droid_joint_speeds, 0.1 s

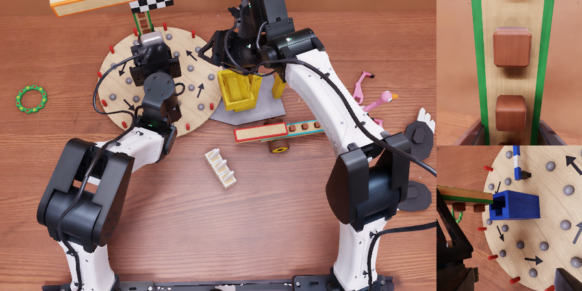R joints 20 122 109 -38 -32 32, 488 13 201, 32 68 -66, 11 -72 -68, 51. L joints -21 117 58 59 -34 0, 530 153 205, 97 24 0, 24 -97 1, 31. Camera 48 24 895, 32 -2 -95, -3 -100 1

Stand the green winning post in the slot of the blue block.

[0.00, 0.00, 0.00, 0.00, 0.00, 0.00, 0.43, 0.00, 0.03, -0.02, 0.07, 0.03, 0.00, 1.00]
